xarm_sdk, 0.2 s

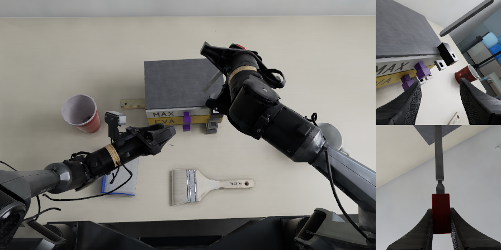R 358 -128 330, 82 -7 -56, 30 90 32, 20. L 253 34 162, 52 -81 -25, -46 -52 72, 50. Camera -3 -2 848, 36 -3 -93, -3 -100 2
right.set_servo_cartesian([357.8, -127.6, 330.4, 150.2, 49.6, 138.0])
right.set_gripper_position(168)
left.set_servo_cartesian([252.8, 34.2, 162.3, 109.1, -40.0, 20.2])
left.set_gripper_position(422)

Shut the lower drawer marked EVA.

right.set_servo_cartesian([332.2, -121.2, 348.1, 161.5, 57.1, 155.0])
right.set_gripper_position(0)
left.set_servo_cartesian([247.3, 33.8, 161.2, 108.9, -40.0, 19.6])
left.set_gripper_position(424)
